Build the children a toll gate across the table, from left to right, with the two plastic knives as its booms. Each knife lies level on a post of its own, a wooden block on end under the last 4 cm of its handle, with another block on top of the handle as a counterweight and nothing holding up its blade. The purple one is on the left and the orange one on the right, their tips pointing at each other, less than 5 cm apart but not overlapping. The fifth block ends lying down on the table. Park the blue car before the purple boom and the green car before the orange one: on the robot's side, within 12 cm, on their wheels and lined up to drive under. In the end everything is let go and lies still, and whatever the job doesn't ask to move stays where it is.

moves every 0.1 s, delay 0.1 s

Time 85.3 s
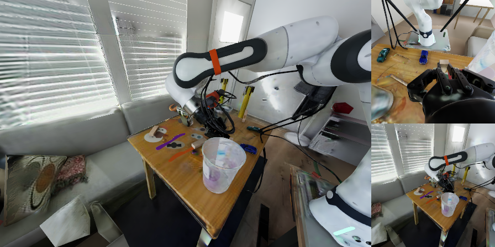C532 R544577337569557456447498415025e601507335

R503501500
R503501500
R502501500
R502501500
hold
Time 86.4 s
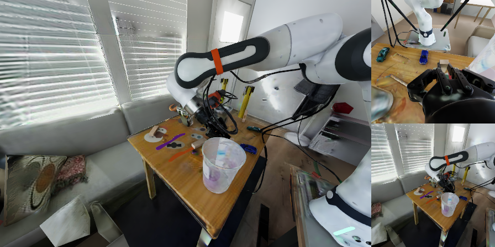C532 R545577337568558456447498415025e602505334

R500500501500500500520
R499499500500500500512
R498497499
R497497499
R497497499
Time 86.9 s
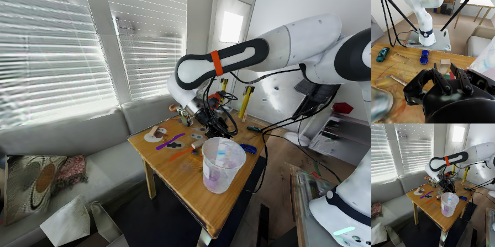C532 R545578338569558456447498415045e602505335

R497497499
R497497499
R497497499
R498498499
hold
R496490502
R492481505
R487476507500495504500
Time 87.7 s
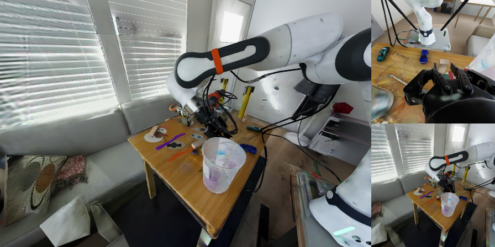C532 R544577338568559456447498415045e602505334

R482476508500490508500
R477483507500485512500
R476490508501481514500
R475497507501479515500
R473504508501479516500
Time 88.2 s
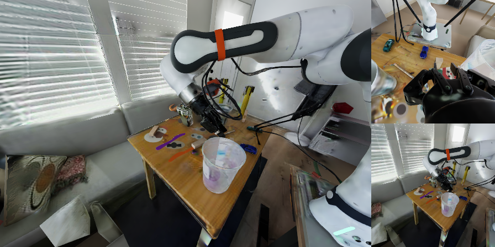C532 R537569339564568464460490409045e601505332

R473508508501479517500
R474510508501479518500
R475511507502479518500
R478512507502479517500
R481513506503479517500
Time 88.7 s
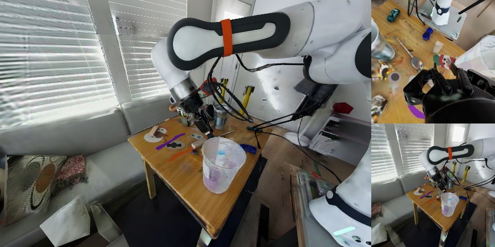C532 R524571339553582478487483402045e601503329

R482514505503479517500
R483515505503479517500
R485515506503479517500
R486516507503479517500
R487517508503479517500
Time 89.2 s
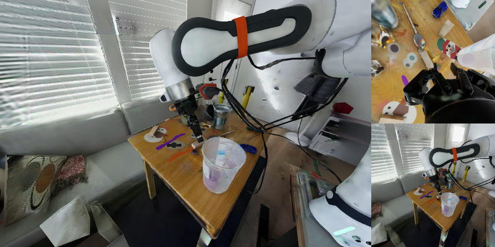C532 R513574338536593489515483403045e605498325

R488518507503479516500
R489519506503479516500
R491522506504479517500
R493524505504479517500
R501519505504485511500
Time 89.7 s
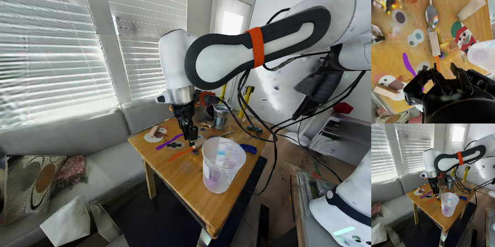C532 R503580338514599496542490410045e611494323

R506519504503488509500
R506519504502490508500
R506519503502490507500
R507516502501493505500
R508514501501495503500
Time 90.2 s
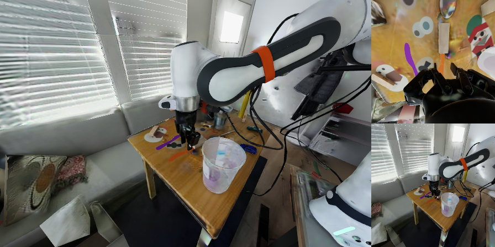C532 R501586339503600500555498417045e615491322

R507512501500497502500
R507512500
R507512501
R506513501
R506511501
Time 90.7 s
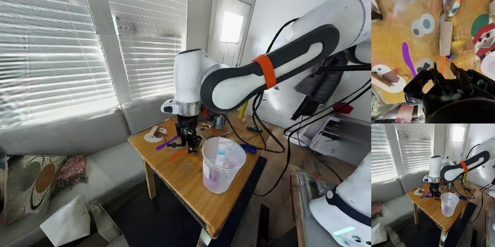C532 R502590339501600500557500418045e616490322

R505508501
R504506502
R504505502
R504505502
R504505502
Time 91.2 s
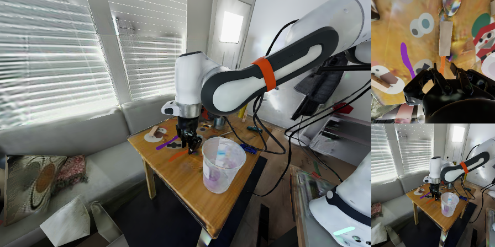C532 R502591339501600500557499418045e616490322

R504504502
R503502501
R502500500
hold
hold
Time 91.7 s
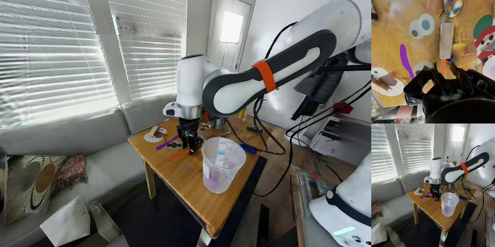C532 R503592340500600499558499419045e616490322

hold
hold
hold
hold
hold
R500501500500500500460
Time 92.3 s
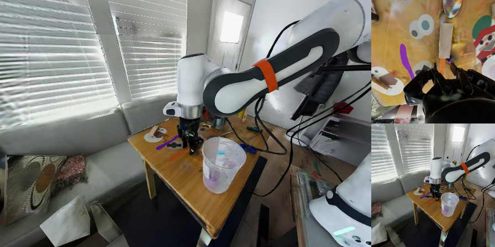C532 R503592340500600500558500419045e617490322

R500501500500500500460
R500501500500500500460
R499500500500500500469
R499500500500500500478
R499500500500500500487
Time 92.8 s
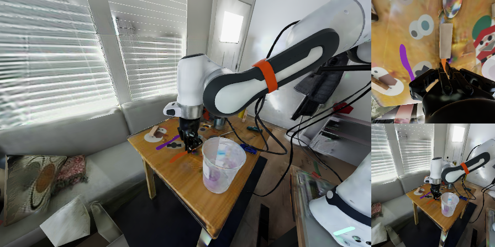C532 R503592340500600500558500419014e617490322

R499500500500500500487
R499500500500500500487
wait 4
R499493500
R499487500
R501475502
R504464503
R515452507500497499490
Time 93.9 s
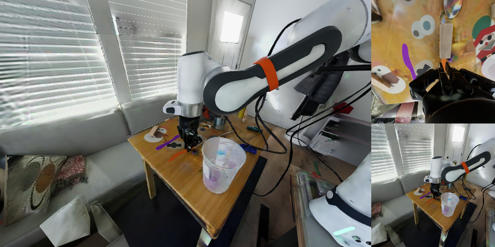C532 R503589340499600501558501419014e618489321

R524443510499496499490
R533439515498495499490
R539438517498494498490
R544442519498494498490
R546446520498494499490
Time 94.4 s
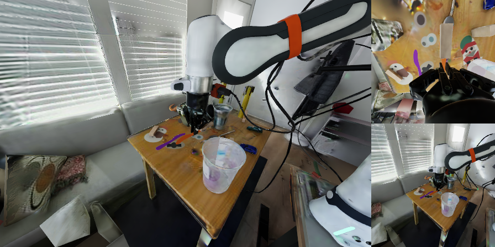C532 R510570347499600502563502422014e625484314

R546457520498494499490
R546467519498494499490
R544476516498495499490
R545485516498496499490
R546490516498496499490
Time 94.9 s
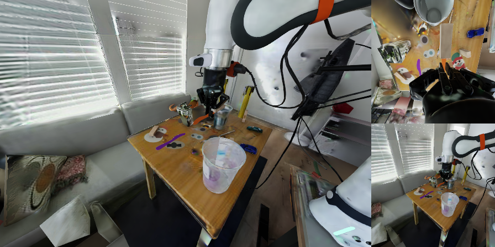C532 R525555356500600502568502427013e634481305

R545493515498496499490
R546494516497496500490
R547494516497496500490
R545494515497496500490
R545494515498495500490
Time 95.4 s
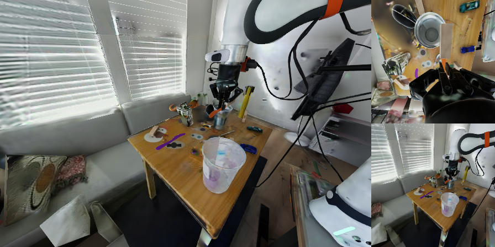C532 R540553365501600502572501430013e640480298

R545494514498495501490
R543495513497496501490
R544496514497496501490
R544498515497496501490
R541499515497495501490
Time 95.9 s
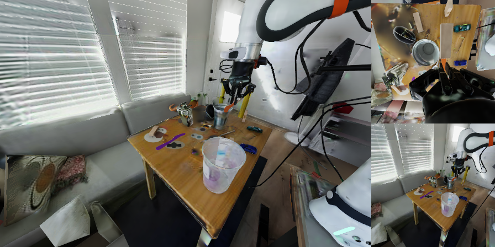C532 R556551374501600503575501434013e645479293

R540504516497495501490
R538508518497495501490
R536511518497496501490
R532517521498496501490
R529522523499495501490
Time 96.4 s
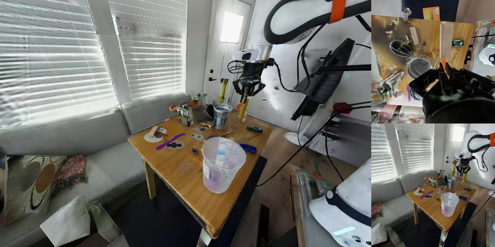C532 R570553382501600501579500438013e649479292

R526525523500495501490
R523525521500495500490
R518523519500496500490
R514520516500497500490
R510517514
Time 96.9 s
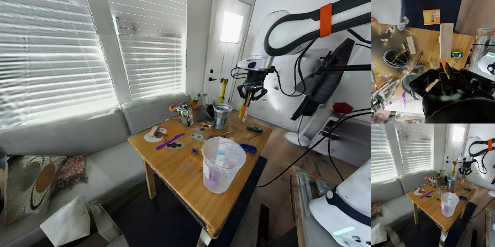C532 R579562390500600500581500442013e649479293

R507513511500497499490
R505512509
R503511507
R502512506
R502512506
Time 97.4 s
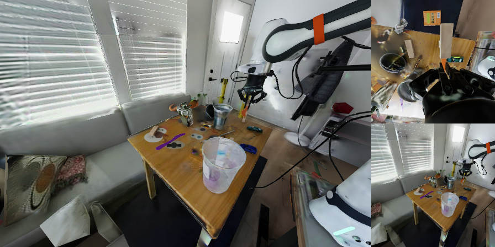C532 R581566392500600500583500444013e649479294

R502512506
R502511506
R502508505
R502505505
R502503505
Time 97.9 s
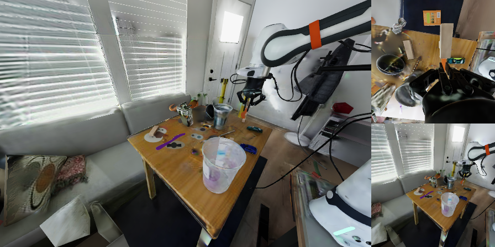C532 R582569392500600500583500444013e649479295

R501502505
R501502505
R501502504
R501502504
R500502503
R499501502
hold
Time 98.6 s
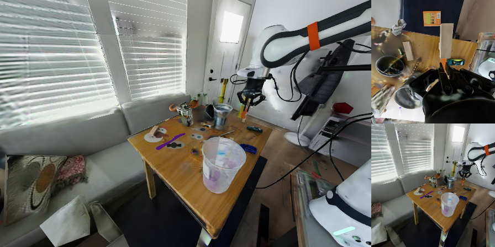C532 R583570394501600501583500444013e649479296

R498499500
R498498500
R498498500
R498498500
R499498500
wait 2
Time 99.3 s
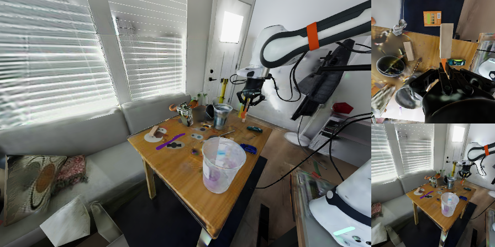C532 R582570394500600501583500444013e648479296

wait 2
R501503497
R502505496
R503507496
R503509495
R503510496
R503510496
R502508497
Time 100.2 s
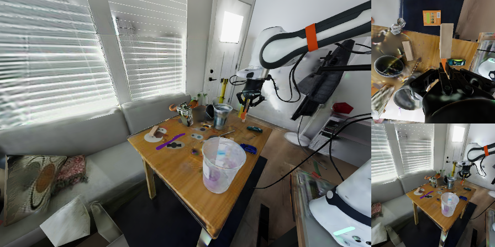C532 R582571393501600500583499445013e648479297

R502506498
R502504498
R502504498
R502503498
R502502498
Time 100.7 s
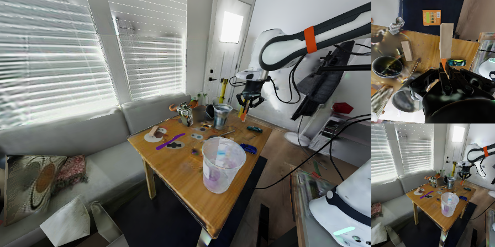C532 R582573393501600500583499445013e648479297

R502499498
R502499498
R501499498
R501499499
hold
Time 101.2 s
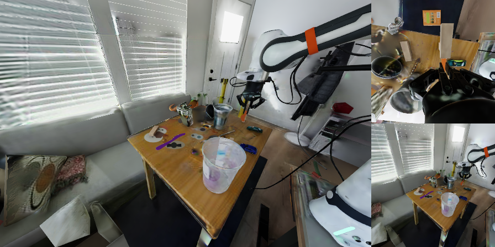C532 R583573393501600500583500445013e649479296

hold
hold
hold
hold
R499500500499500501534
R499500500499500501534
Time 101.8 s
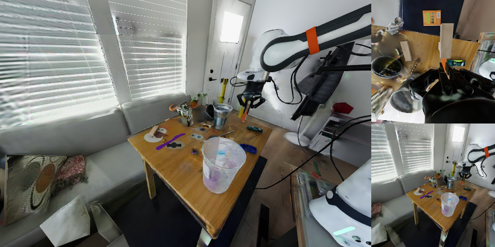C532 R583573393501600501583500444014e649479296

R499500500499500501533
R499500500499500500524
R498500499499500500515
R498500499499500500506
hold
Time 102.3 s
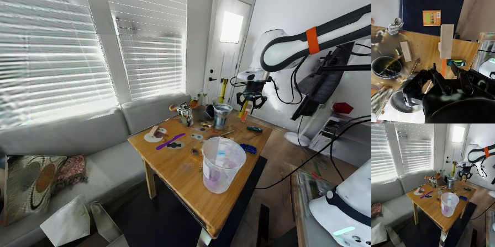C532 R583573393501600501583500444048e649479296

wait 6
R499488500
R499476500
R497471502500508500500
R497471504500515500500
R497478505500522499500
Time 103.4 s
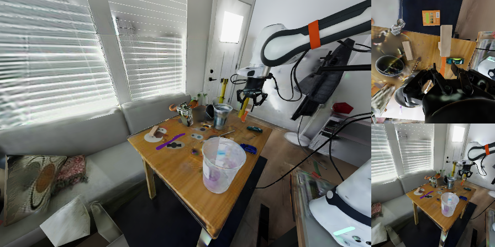C532 R582568393501600500581499442048e649479296

R497483506499526499500
R495489508499528498500
R494492511499529498500
R493495513499529498500
R492497515499529497500
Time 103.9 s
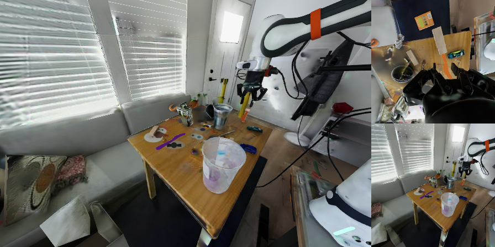C532 R581562394501600498559498419048e648479298

R492499515499529497500
R492499516499530497500
R493500516499530497500
R493501516499529496500
R493501516499529496500
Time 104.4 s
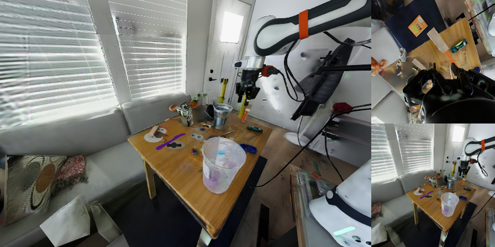C532 R577562398502600496526495403048e645479303

R493502516499529496500
R494502516499529496500
R495502516500529496500
R495503516500529496500
R495503516500529496500
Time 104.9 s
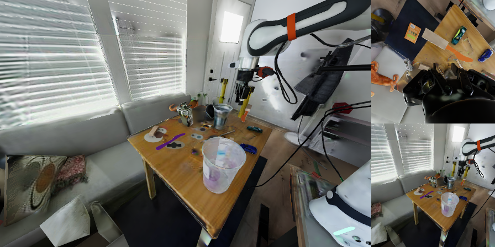C532 R574564402501600492489493401048e642480310

R495503515500529496500
R495503515500529496500
R495503515500529495500
R496503515499529495500
R496504516499529496500
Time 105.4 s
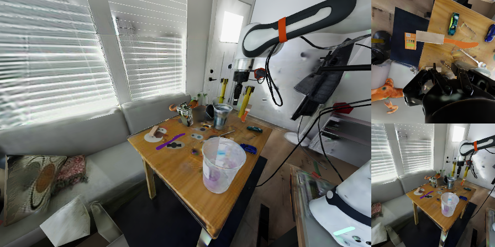C532 R571566406501600490454491412048e640481315

R496504516500529496500
R496505516500529496500
R495504515500529496500
R495504515500529496500
R495505515500529496500
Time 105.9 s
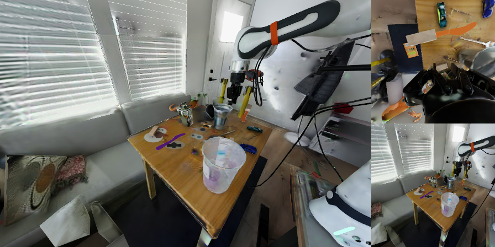C532 R568568410500599488425492434048e637483320

R495505515500529496500
R495506515499529496500
R495506515500529497500
R495506515500530497500
R495506514500530497500
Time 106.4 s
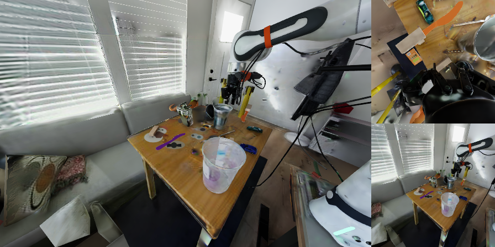C532 R566570413499599486406494465048e635485325

R494507514500530498500
R492508514500529498500
R491509513500529498500
R491510512500529498500
R492511512500530499500
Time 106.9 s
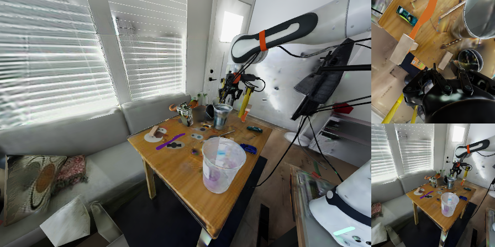C532 R564573416497599485400497501048e634486328

R493511511501530499500
R494512510501530499500
R495511508501524499500
R496511505501518499500
R498511504501513500500
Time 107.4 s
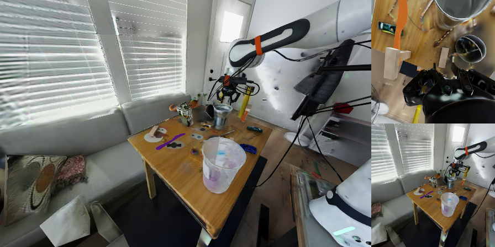C532 R562578419495599486406500534048e633488331

R499511503501511500500
R500511502501510500500
R500510501501508500500
R500507500501506500500
R500505500501504500500
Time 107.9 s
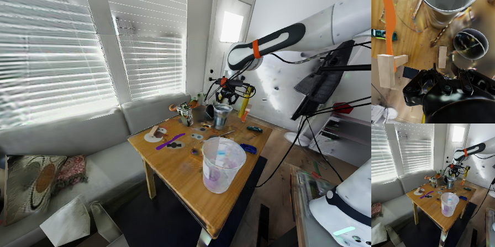C532 R562581420494599486411501545048e632488332

R501503500501503500500
R501502500
hold
hold
hold
